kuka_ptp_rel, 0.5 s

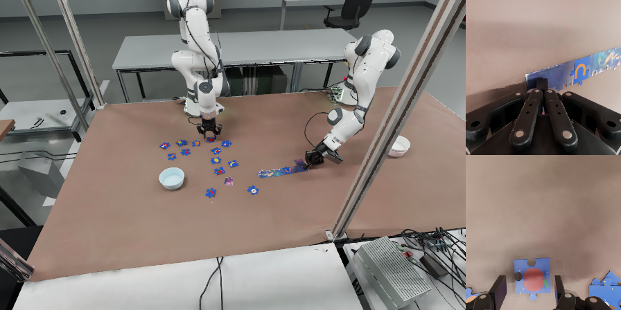R joints -9 3 19 -166 7 162 -165, 298 -468 25, -13 2 -99, 20 98 0, 56. L joints -20 56 -22 -87 -29 157 -6, 588 7 16, 1 -57 -82, 1 -82 57, 0. Camera 1492 -486 987, -73 9 -68, 12 99 0

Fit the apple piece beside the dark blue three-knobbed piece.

R: PTP_REL {A1 0.35, A2 1.79, A3 -0.76, A4 0.22, A5 -1.32, A6 1.53, A7 1.09}
R: GRIP(55.7)
L: GRIP(0.0)
